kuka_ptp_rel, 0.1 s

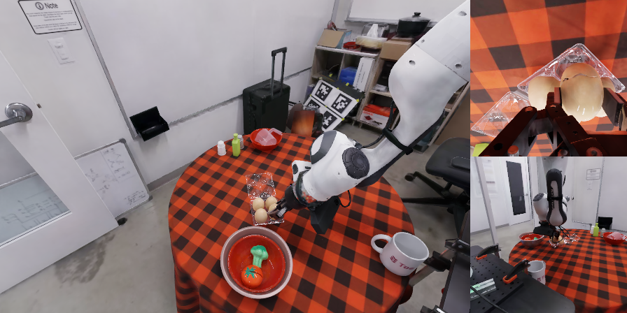R joints -26 53 23 -107 -134 171 109, 617 58 73, 49 7 -87, -14 99 1, 43. Camera 366 445 674, 59 -51 -63, -69 -73 -5

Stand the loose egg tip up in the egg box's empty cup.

PTP_REL {A1 -0.20, A2 0.35, A3 0.18, A4 0.10, A5 -0.30, A6 -0.21, A7 0.04}
GRIP(3.4)
